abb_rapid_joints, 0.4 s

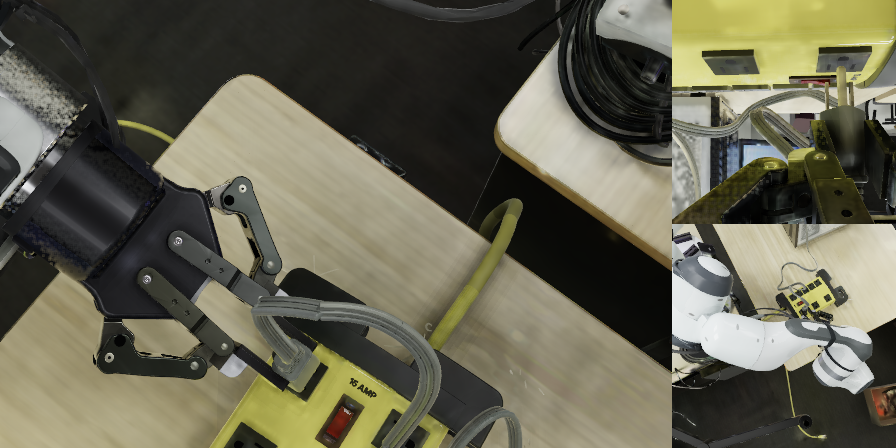R joints -89 66 41 -76 0 77 -138, 359 347 87, -91 -2 -42, 2 -100 0, 21. Camera 288 388 631, 16 -21 -96, -80 -60 0
MoveAbsJ [-88.8,65.9,41.2,-76.1,-0.4,76.7,-138.4], vmax, fine, tool0;
g_MoveTo 20.9;

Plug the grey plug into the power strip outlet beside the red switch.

MoveAbsJ [-88.5,67.0,40.9,-75.7,-1.2,77.5,-138.7], vmax, fine, tool0;
g_MoveTo 0.0;
